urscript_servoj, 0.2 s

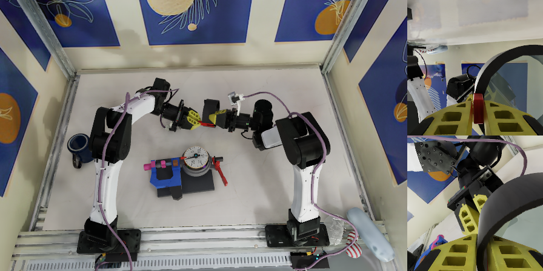R joints 15 119 51 65 -62 37, 396 -42 140, 23 97 -3, 75 -20 -63, 6. L joints -18 133 99 -41 71 -103, 397 5 105, -23 -92 -32, 97 -25 3, 8. Camera -175 -7 977, 51 0 -86, -3 -100 -1
servoj([0.2696, 2.0834, 0.8904, 1.1400, -1.0771, 0.6452]) # right
rq_move(238) # right
servoj([-0.3169, 2.3237, 1.7305, -0.7105, 1.2452, -1.7945]) # left
rq_move(234) # left

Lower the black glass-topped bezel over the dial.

rq_move(194) # right
servoj([-0.3163, 2.3279, 1.7335, -0.7069, 1.2476, -1.7999]) # left
rq_move(255) # left
